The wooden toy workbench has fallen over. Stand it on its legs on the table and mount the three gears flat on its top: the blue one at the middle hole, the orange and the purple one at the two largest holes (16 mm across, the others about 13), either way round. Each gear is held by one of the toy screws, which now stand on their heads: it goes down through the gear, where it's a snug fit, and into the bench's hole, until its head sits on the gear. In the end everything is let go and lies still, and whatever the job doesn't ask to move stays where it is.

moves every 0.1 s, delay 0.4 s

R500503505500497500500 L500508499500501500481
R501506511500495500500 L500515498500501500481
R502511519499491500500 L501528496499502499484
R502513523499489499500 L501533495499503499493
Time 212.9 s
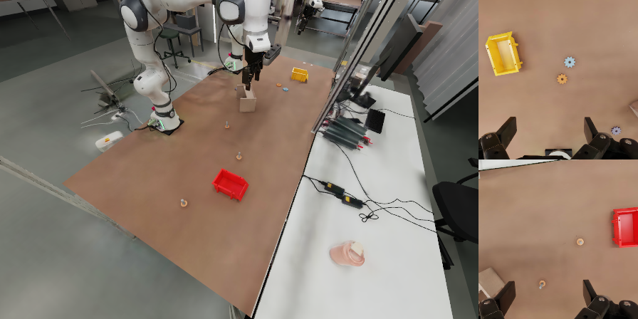C554 R520607436507600505451508413086e405554478 L626611646493600506451502413087e532555704

R501513522499489500500 L499533495499503499500
R500513521499489500500 L500532495499502499500
R501513521499489500500 L500533495499502499500
R501514523499489499500 L500536495499503499500
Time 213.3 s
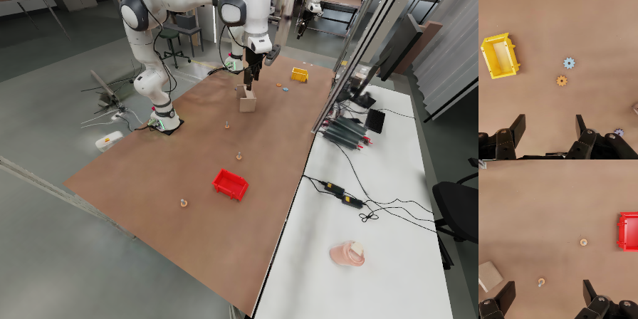C554 R521611443507600505462507408086e404553479 L626621644493600506448502415068e532555704

R500509515499492499500 L500524496
R500509515499492500500 L501523497499502499500
R501511519500489500500 L501527496499503499500
R502515525500488500500 L501538495499503499500
